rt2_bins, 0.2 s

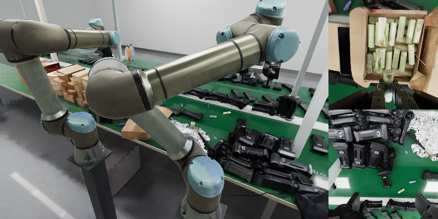R 374 -353 426, 48 2 -88, -3 100 1, 88. L 448 529 308, 25 1 -97, -8 100 -1, 15. Camera -440 -410 710, 75 45 -49, 51 -86 0

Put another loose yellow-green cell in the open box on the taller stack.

0 128 128 128 128 128 128 0 120 140 107 129 128 122 255
